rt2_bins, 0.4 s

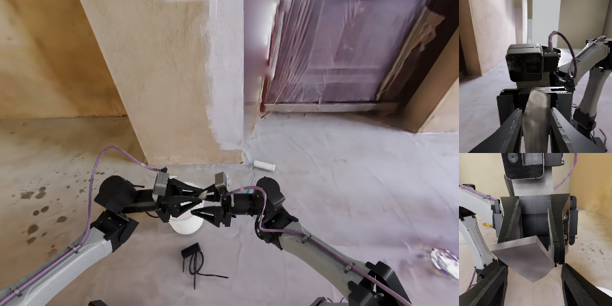R 230 25 370, -2 100 9, 100 3 -6, 46. L 232 20 404, 1 -99 11, -100 -1 1, 23. Camera -74 -69 878, 69 1 -72, -1 -100 -2

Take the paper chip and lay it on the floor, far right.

0 128 128 128 127 128 128 165 128 128 128 128 129 128 203
